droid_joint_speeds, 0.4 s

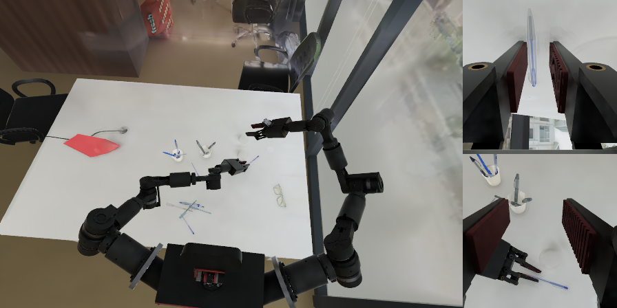R joints -37 47 85 -90 83 84 -17, 609 -88 362, 31 68 -67, 91 -43 -1, 47. L joints 29 92 -29 -61 -24 49 133, 591 -89 19, 51 -46 -73, 67 75 0, 19. Camera -91 -42 1367, 48 3 -88, 10 -99 2

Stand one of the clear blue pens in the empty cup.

[0.00, 0.00, 0.00, 0.00, 0.00, 0.00, 0.00, 0.43, 0.01, 0.00, 0.00, 0.00, 0.05, -0.01, -0.03, 0.77]
